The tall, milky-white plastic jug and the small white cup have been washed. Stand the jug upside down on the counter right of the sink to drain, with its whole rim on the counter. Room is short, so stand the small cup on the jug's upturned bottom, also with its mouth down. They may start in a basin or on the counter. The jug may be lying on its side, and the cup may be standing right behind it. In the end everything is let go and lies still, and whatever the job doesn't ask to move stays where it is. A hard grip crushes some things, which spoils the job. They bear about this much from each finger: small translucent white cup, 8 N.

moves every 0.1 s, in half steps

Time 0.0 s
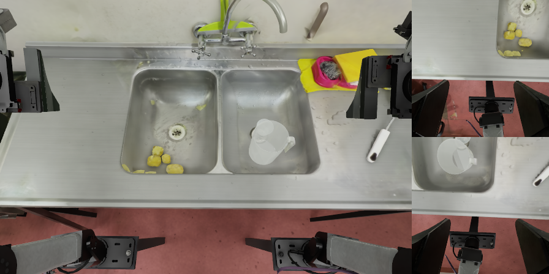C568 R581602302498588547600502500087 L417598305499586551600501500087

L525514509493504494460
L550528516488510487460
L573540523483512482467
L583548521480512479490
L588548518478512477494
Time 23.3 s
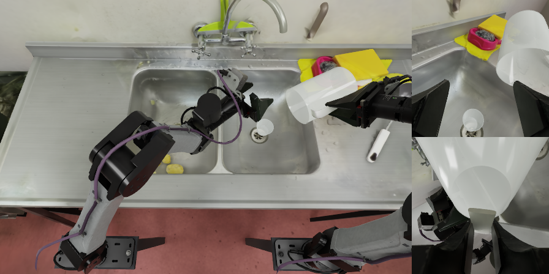C568 R585639327449564557539577449023 L543646345579488560556474421086

R568510516534500434490 L532596505479492530500
R568508518534500434490 L528606502479492532500
R570502519537502432490 L526602501479492532500
R572498519537502432490 L525594499479492532500
R571492521539504430490 L523590497481492531500
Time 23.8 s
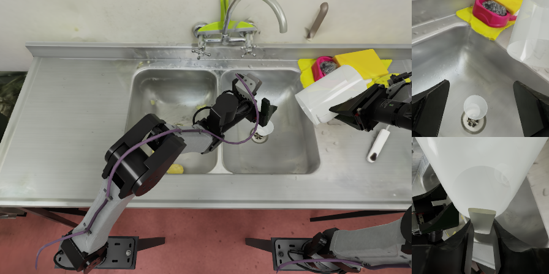C568 R591645328466567566561569461023 L549660347578506562562476425086

R574490519539504430490 L520588494481490531500
R574486517539506430490 L516592493481490531500
R577482514539508428490 L512592492483490533500
R577478512539510428490 L510590492483490533500
R580476506540510427490 L506586491485490534500
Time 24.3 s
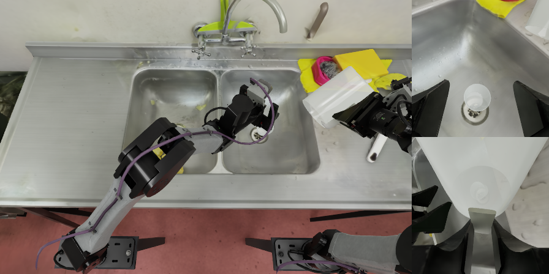C568 R597651326485564575580553471023 L553672347573522564568479430086

R581472504540512427490 L504584489485488534500
R582472501540514427490 L501584484487490534500
R582472497538514424490 L500584482487490534500
R582472490536516424490 L498582481486490536500
R582472486536518424490 L496582479486492536500
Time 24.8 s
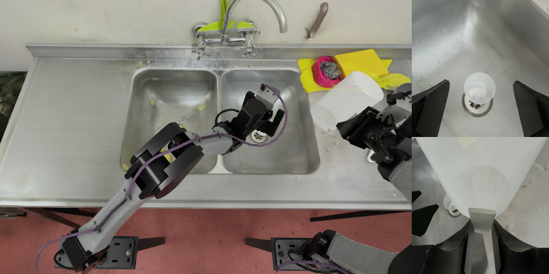C568 R602656321503554584593530478023 L556682345566537566574486434086

R576482487533518431490 L492574478489492534500
R571486492529518441490 L488568477489494532500
R566488497525518448490 L486562479490494529500
R561484500521518457490 L488550481493496523500
R556486505517518467490 L487546483494496521500
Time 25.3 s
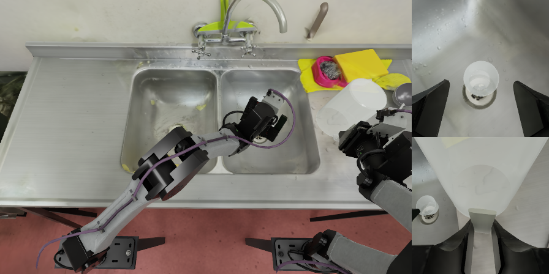C568 R606661318514543589597512479023 L556690343559548565576493436086

R550488506514518474490 L490542481494496519500
R546490505512516480490 L491538482494498517500
R542494505510516482490 L491536482494498517500
R538496502508514483490 L491536482494498517500
R535500499507514485490 L491534484497498516500
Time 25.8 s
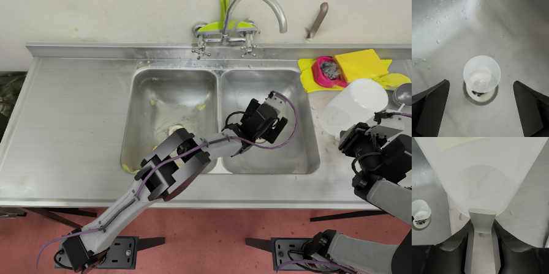C568 R608663319517539591597508478023 L556692342556552565577496437086

R533504497505514487490 L491536482497498516500
R531504496504516489490 L491532484497498516500
R532500494502516490490 L493528486497498514500
R530500492502516492490 L492524488498498512500
R528500492500516492490 L492522488498498510500
